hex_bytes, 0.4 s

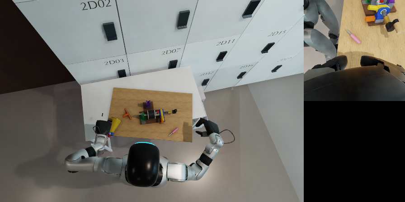R 278 1055 238, -68 73 6, 5 -4 100, 22, tips -27 71 135, -27 99 127, -55 42 57. L -255 1116 253, 5 99 12, 33 -13 93, 12, tips 24 72 126, 29 93 125, 56 43 50. Camera 1181, 1 93 36, 100 -1 0

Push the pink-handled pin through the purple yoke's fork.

85585A9F09445FF56FB3C800800800800800800800800800800800800800800800FFF800800800800800800800800800
